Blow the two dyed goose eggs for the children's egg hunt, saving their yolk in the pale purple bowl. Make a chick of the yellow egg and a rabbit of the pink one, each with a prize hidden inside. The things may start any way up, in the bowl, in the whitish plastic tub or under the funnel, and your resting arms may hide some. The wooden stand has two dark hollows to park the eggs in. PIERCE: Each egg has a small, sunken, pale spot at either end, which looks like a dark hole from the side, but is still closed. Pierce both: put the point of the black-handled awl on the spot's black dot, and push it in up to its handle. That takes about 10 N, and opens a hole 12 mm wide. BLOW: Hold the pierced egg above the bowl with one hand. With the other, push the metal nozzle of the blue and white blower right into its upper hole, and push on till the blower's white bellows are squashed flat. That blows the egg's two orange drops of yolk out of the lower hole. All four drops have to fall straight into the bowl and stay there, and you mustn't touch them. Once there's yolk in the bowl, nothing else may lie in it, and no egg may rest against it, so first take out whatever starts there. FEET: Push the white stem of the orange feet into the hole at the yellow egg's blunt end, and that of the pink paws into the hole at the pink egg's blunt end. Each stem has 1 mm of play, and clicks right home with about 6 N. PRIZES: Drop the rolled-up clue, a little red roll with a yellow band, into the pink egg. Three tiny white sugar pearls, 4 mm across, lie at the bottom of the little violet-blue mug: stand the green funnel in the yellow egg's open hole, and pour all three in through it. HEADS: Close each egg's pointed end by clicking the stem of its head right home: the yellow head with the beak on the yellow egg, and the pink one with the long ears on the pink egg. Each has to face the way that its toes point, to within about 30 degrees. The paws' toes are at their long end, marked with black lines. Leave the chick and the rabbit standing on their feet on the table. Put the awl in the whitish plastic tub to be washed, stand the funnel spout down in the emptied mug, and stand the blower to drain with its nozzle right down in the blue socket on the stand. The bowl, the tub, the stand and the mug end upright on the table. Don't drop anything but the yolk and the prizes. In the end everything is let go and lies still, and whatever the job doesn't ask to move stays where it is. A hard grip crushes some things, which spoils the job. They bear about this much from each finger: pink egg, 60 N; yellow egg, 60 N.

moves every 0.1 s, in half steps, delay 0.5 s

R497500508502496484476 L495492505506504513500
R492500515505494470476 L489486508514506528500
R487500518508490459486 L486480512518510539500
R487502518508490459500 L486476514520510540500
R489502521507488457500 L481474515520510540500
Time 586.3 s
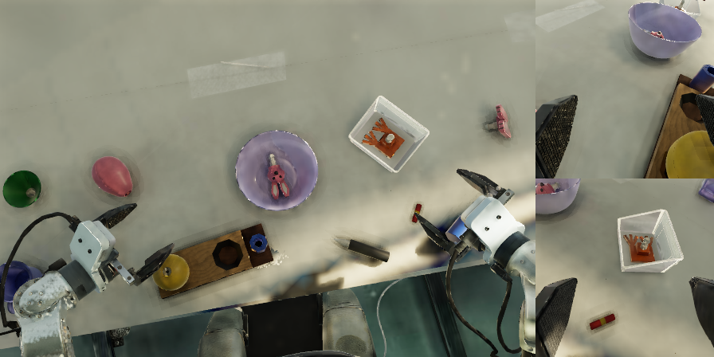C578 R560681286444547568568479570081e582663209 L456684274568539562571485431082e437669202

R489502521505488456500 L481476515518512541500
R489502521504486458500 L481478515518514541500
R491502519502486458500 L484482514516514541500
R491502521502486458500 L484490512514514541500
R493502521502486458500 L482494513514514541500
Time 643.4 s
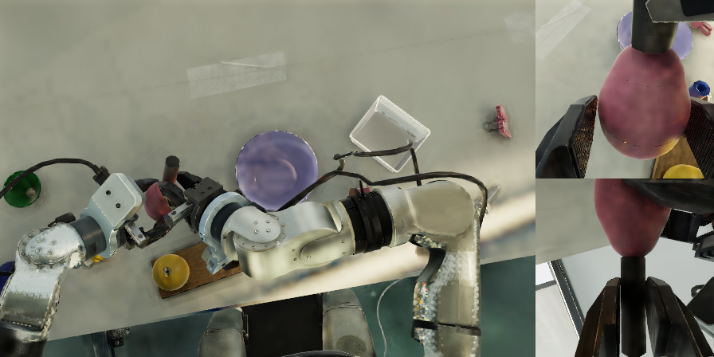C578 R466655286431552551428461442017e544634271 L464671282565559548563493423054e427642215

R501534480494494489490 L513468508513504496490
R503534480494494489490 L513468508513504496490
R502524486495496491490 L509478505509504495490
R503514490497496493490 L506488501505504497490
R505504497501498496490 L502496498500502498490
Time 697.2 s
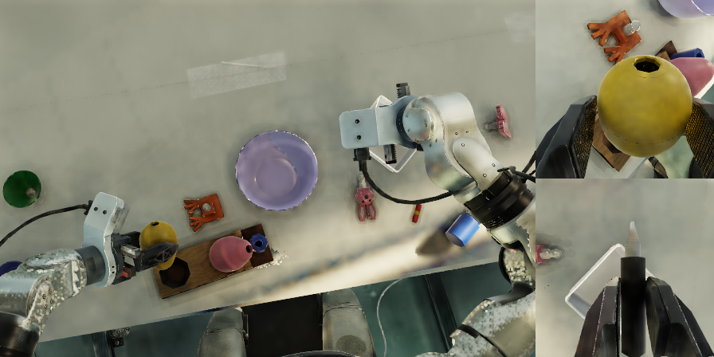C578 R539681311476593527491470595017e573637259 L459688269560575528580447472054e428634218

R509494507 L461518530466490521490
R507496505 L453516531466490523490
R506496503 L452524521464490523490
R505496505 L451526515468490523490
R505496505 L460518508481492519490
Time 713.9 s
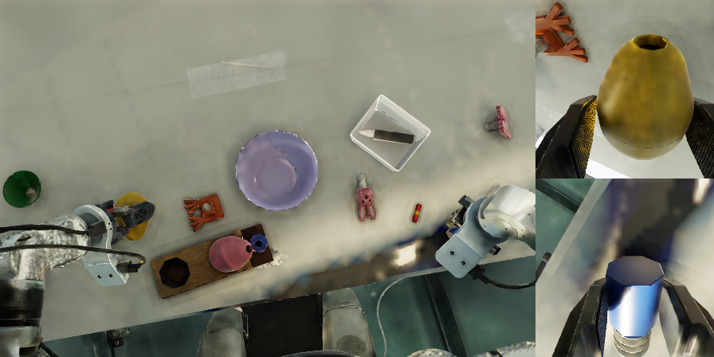C578 R577703274499600496427502568033e585631239 L448693282536584540409542493054e429643226

R435442514509514532490 L551432508482476459490
R425446517510518538490 L549452508480478459490
R420446518510518542490 L547466507480478460490
R445462514506512529490 L536480505486486472490
R443460516503512531490 L537484508486488472490
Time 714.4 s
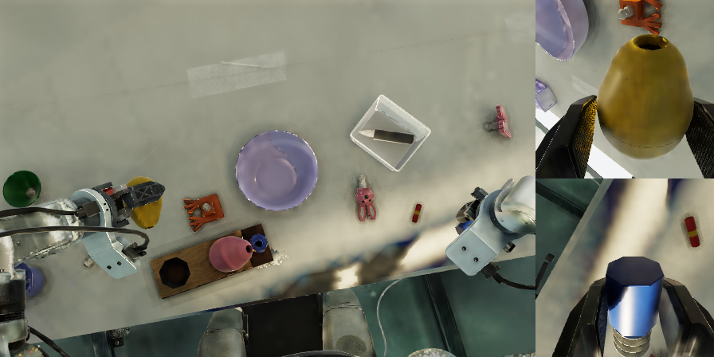C578 R573689275492600499429496571033e585626235 L457675284549578540424560475054e430639228

R437454517503514533490 L541488510484486469490
R448462512504510527490 L535488509488488474490
R446460512502510529490 L533490507484488473490
R437454515501512535490 L539492508480488469490
R448460512499508530490 L534492505486490474490
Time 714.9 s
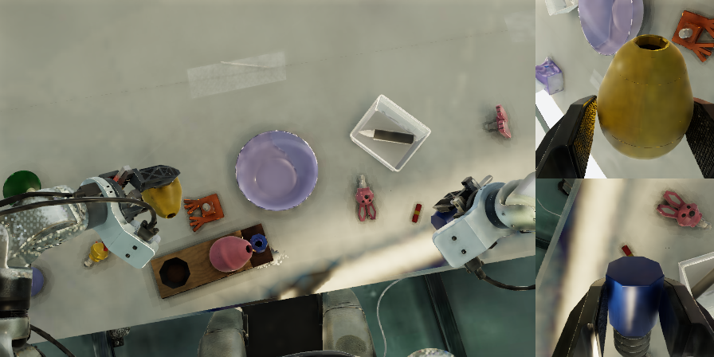C578 R560680277470595504442478578033e585623233 L464669286559571538444570456054e430637229

R444458512497508532490 L533492507484490473490
R435452514495508536490 L537492508480488471490
R448460512497506530490 L531490507484490475490
R444458510493506531490 L534492505482490475490
R437452513493506535490 L539492508478490470490
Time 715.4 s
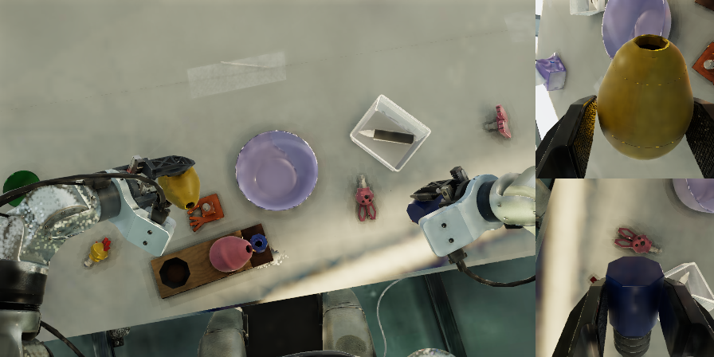C578 R549673279450586508455467583033e585623233 L471669288568564536462573443054e431639231

R448458510493504529490 L533492507482492475490
R446456510492504529490 L531490507480492475490
R438448511489502535490 L535490507476492472490
R448456508492500529490 L532490505481494477490
R448454510490502529490 L531494507479494477490
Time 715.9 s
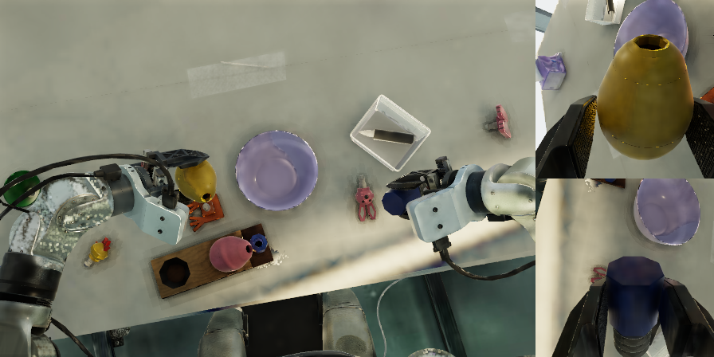C578 R537666282433574507468464588033e584625236 L478669290575557533479569430054e431641232

R439448513487502532490 L535496507474492474490
R450454511492500527490 L529494507479494479490
R452452511490498529490e492528529 L527502508477494478490
R444446512485496534490e486534536 L535512507473496476490
R452452507490496529490 L529508507481496479490
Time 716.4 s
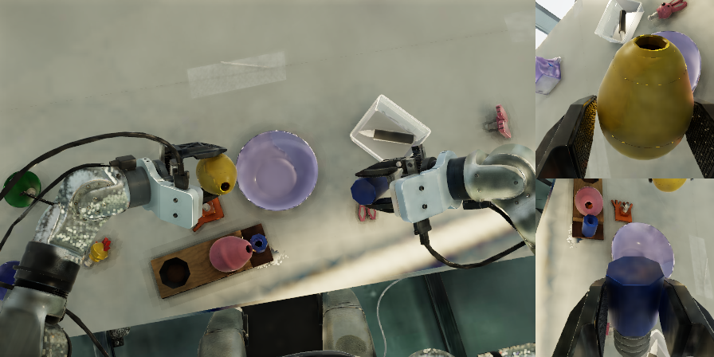C578 R527660283420560502478467592033e584628241 L484669291581550530493559420054e433644236

R456446509490496527490 L527514508479494479490e516532513
R444442510485494530490 L533522509473496476490
R431436512478490535490 L541524512468496473490
R442442511479490531490 L532518515471496475490
R456452508484492524490 L524514512477496480490
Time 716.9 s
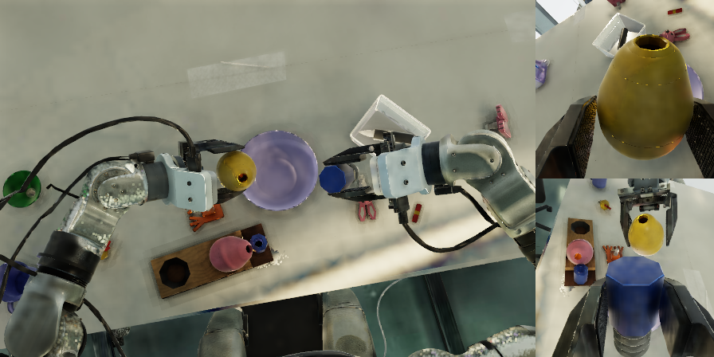C578 R515653285409541495483475595033e581634248 L491672292588542524504543410054e437648239

R467462505489492521490 L523516510478498483490
R469468501491492519490 L523514508480498485490
R471470502493492517490 L521514505482500485490
R476470500496492514490 L517510505484500487490
R484472498498494510490 L512504504489500490490
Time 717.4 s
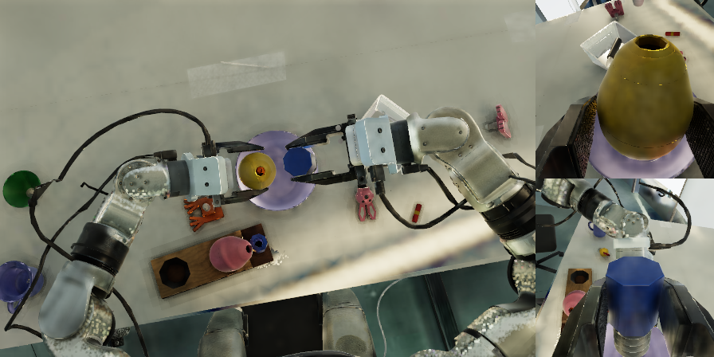C578 R503645288403522486483486598033e575639256 L498679294593533518511522403054e442656243

R488480496499494508490 L508498501497500493490
R488488496501494508490 L506494499
R488492496501494508490 L506490499
R488494496503494509490 L506490499
R490494497503494509490 L506490499
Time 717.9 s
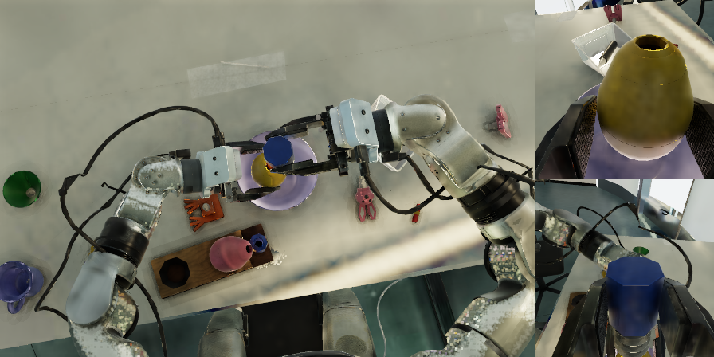C578 R498643290402512482481492598033e571641260 L502683295595527515514508401054e447659245

R492490497503496507490 L508488499
R497486495503496505490 L508488499
R497484493505496505490 L508488499
R497484493505496505490 L508488499
R495482493505496505490 L508488499
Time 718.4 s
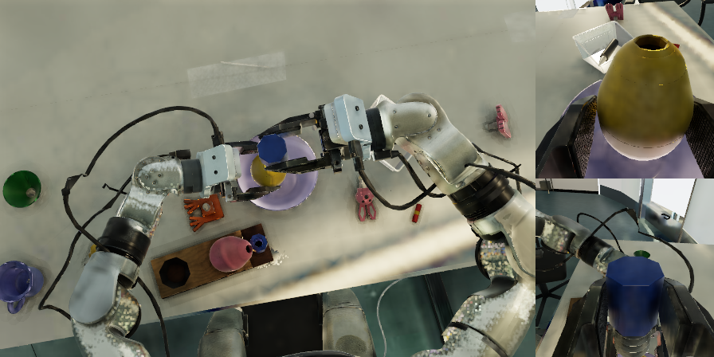C578 R496645290402509481480495598033e569643261 L501684295595527516514508401054e447660246

R495482493506496503490 L508488499
R495482493506496503490 L508488499
R495482493506496503490 L506490499
R495480493505496505490 L506492499
R495480491505496505490 L504496499
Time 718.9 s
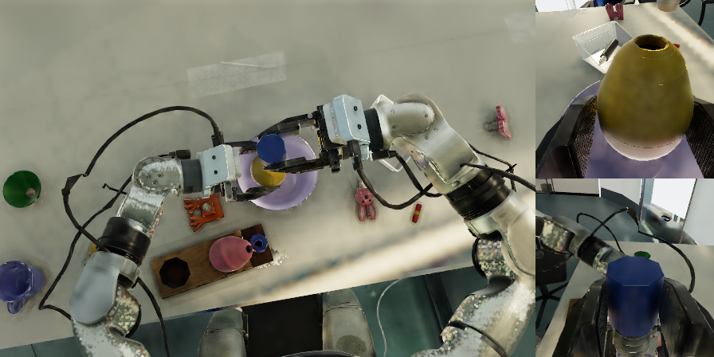C578 R496645290402508481481495598033e569644262 L501684295595527516514508401054e447660246

R495480491505494505490 L502496498
R495480491505494505490 L502496498
R497480493503496505490 L502496498
R495480493505496505490
R495480493505496505490
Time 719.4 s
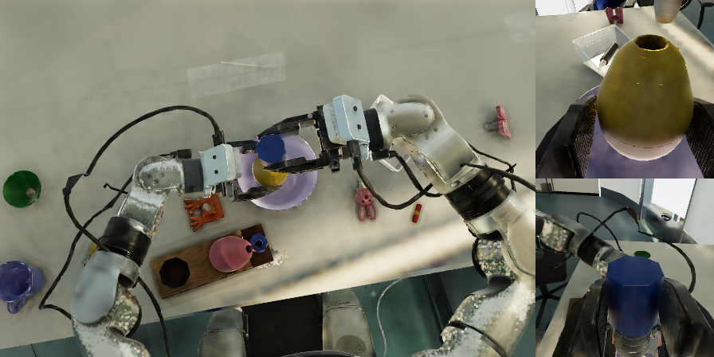C578 R496645290402509481480495598033e569644262 L502683295595526515514508401054e448660246

R495480493505496505490
R495480493505496505490
R495480491505496505490
R495480491505494505490
R495480491505494505490
R497480493505496505490
R497480493505496505490
R495480493505496505490
R497480493506496503490
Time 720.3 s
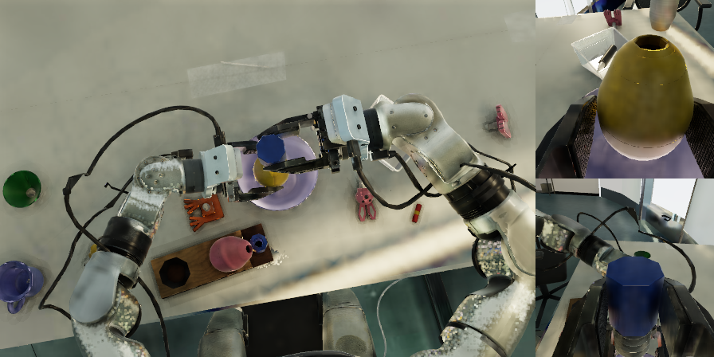C578 R496645290402509481480495598033e569644262 L502683295596525515513508401054e448660246

R497480493506496503490
R497480493505496505490
R495480493505496505490
R495480493505496505490
R495480493505496505490
R495480491505496505490
R495480491505496505490
R497482493504496503490
R499482496504496503490
R499482496504496503490
R498484498
R497484495503498505490
R496484497503498505490
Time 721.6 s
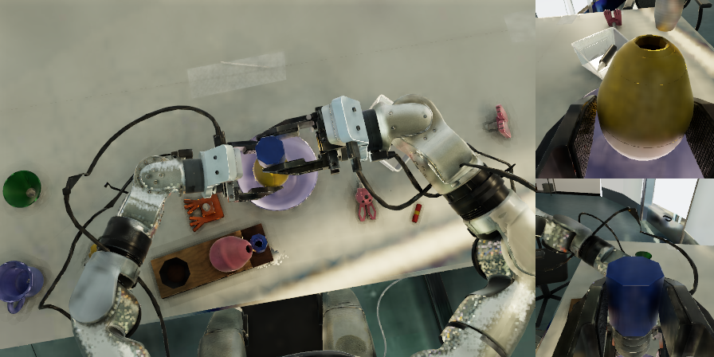C578 R496645290402508480480495598033e569644262 L502683295596525515513508401054e447660246

R497484495503498505490
R497484495503498505490
R497484495503498505490
R499484496503496505490
R499484496503496505490
R499484496
R497484495
R497484495
R497484495
R497484495
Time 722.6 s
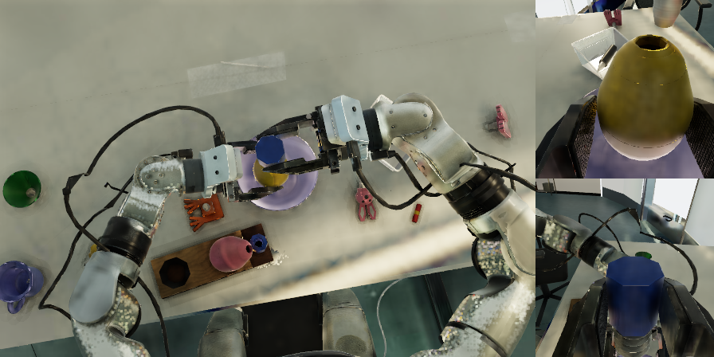C578 R496645290402508480480494598033e569644262 L502683295596525515513508401054e447660246

R497484495
R499486496
R499490496
R499494496
R498494498
R498496498
hold
R503498505497500504490
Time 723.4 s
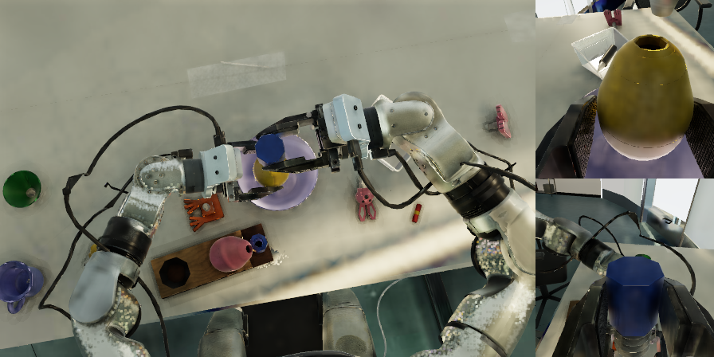C578 R496644290402507480479493598033e569644262 L502683295596525515513508401054e447660246

R507502507495500507490
R510504512492500511490
R509504509493500509490
R509504509495500507490
R507508507495500507490
R507510507495500505490
R503506505
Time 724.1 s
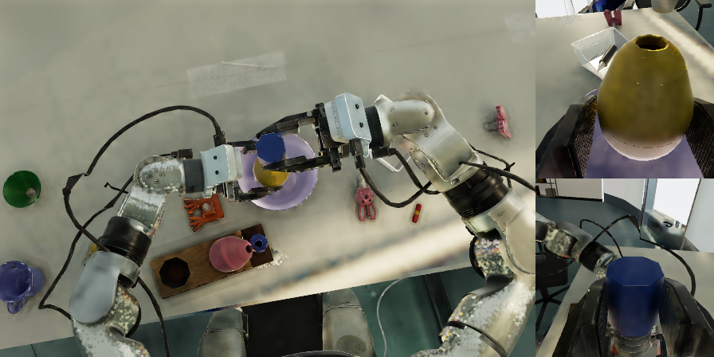C578 R496644291402504479479494598033e568644262 L502683295596525515513508401054e447660246

R502502502
hold
hold
R502504500
R500506498
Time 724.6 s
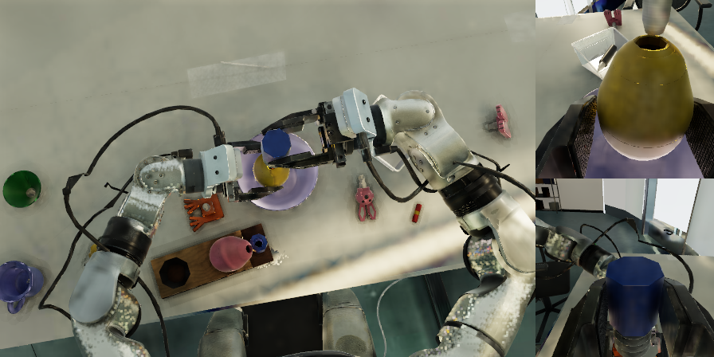C578 R497645292402499479479497598033e568647262 L502683295596525515513508401054e447660246

R500508498
R500510498
R498512498
R498514500
R500522502
R500530502
R500538500
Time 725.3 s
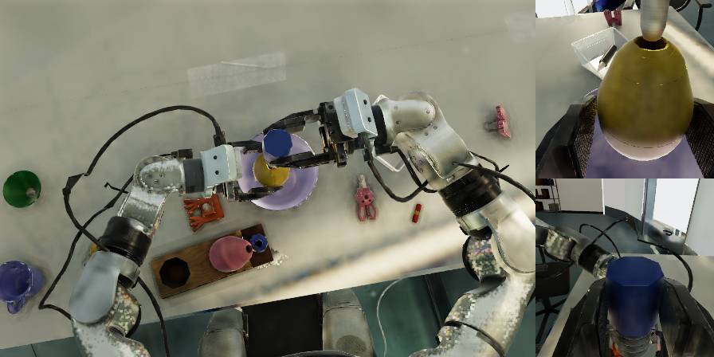C578 R498646292402498479479497598033e567647262 L502683295596525515513508401054e447660246

R498542500
R498546500
R498550500
R500550500497500493490 L504496503
R500550500497500493490 L504492503
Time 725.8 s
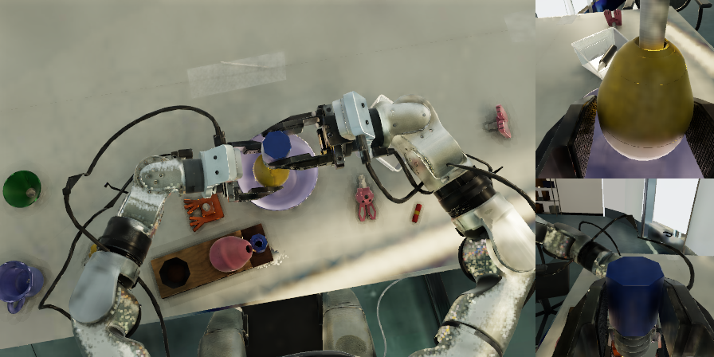C578 R497649292402497479479496598033e567650262 L502683295596525515513508401054e447660246

R500548500495500491490 L504488503503500496490
R500546498495500491490 L506484503505500495490
R500546498495498491490 L506482503505502495490
R501550496494498489490 L506478503507502495490
R501546496494500489490 L508478503507502495490
